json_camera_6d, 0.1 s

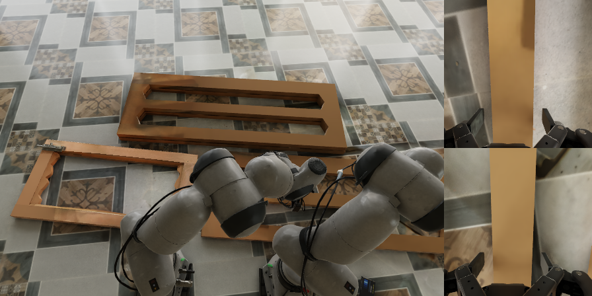R 654 250 1209, -3 48 87, -6 87 -49, 89. L 316 230 1214, -4 48 88, 7 -87 48, 89. Camera 1187, 2 -48 -88
{"right": {"position": [0.654, 0.250, 1.209], "rotation": [0.998, 0.062, -0.004, -0.056, 0.872, -0.486], "gripper": 0.089}, "left": {"position": [0.316, 0.230, 1.214], "rotation": [-0.997, -0.078, 0.000, 0.068, -0.874, 0.481], "gripper": 0.089}}

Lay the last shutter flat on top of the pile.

{"right": {"position": [0.658, 0.250, 1.208], "rotation": [0.998, 0.066, -0.008, -0.061, 0.870, -0.489], "gripper": 0.089}, "left": {"position": [0.319, 0.229, 1.214], "rotation": [-0.997, -0.078, 0.000, 0.069, -0.876, 0.478], "gripper": 0.089}}
